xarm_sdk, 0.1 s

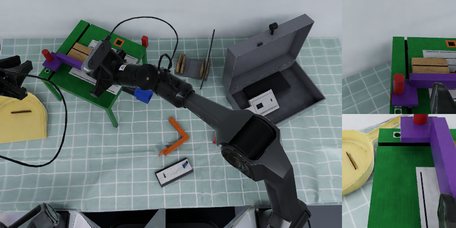R 392 195 192, 38 78 -49, 90 -44 1, 14. L 336 317 310, 82 -40 -41, -44 -90 2, 25. Camera 0 2 847, 37 -3 -93, -1 -100 3
right.set_servo_cartesian([391.5, 195.1, 192.4, 179.1, -60.4, 64.9])
right.set_gripper_position(118)
left.set_servo_cartesian([335.6, 316.8, 310.0, 177.7, -65.6, -23.8])
left.set_gripper_position(212)

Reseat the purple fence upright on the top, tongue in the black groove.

right.set_servo_cartesian([390.7, 195.0, 190.2, 179.8, -60.2, 64.2])
right.set_gripper_position(0)
left.set_servo_cartesian([335.7, 316.9, 310.0, 177.7, -65.7, -23.8])
left.set_gripper_position(207)
